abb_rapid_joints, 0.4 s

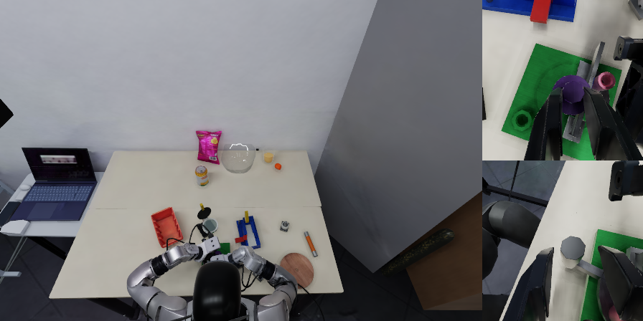R joints -42 -30 44 -25 9 46 63, 177 52 63, -24 72 -65, 95 31 -2, 39. L joints -49 59 -39 -31 -62 63 -15, 252 43 72, 22 -61 -76, -94 -35 1, 17. Camera -107 -39 1089, 65 -2 -76, -2 -100 2
T_ROB_R: MoveAbsJ [-42.4,-30.4,44.2,-24.7,9.0,45.5,62.9], vmax, fine, tool0;
T_ROB_R: g_MoveTo 39.1;
T_ROB_L: MoveAbsJ [-49.3,59.0,-39.1,-30.7,-61.6,62.8,-14.6], vmax, fine, tool0;
T_ROB_L: g_MoveTo 16.9;

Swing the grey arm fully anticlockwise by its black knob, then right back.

T_ROB_R: MoveAbsJ [-42.0,-30.4,44.4,-24.6,8.9,45.0,62.9], vmax, fine, tool0;
T_ROB_R: g_MoveTo 0.0;
T_ROB_L: MoveAbsJ [-49.3,58.8,-39.5,-30.6,-61.7,63.6,-14.1], vmax, fine, tool0;
T_ROB_L: g_MoveTo 0.0;
